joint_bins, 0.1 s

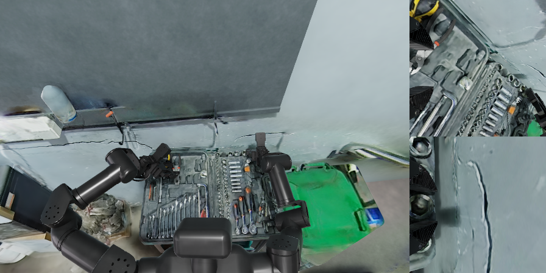R joints -41 -26 20 -71 -43 57 -13, 673 -307 221, 67 1 -74, 2 -100 0, 43. L joints -85 61 -82 -113 80 55 -6, 493 139 369, 35 -48 -80, -82 -57 -1, 53. Camera -85 -8 1469, 57 -1 -82, -4 -100 -1

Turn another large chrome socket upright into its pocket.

128 128 128 128 128 128 128 124 128 128 128 128 128 128 128 130
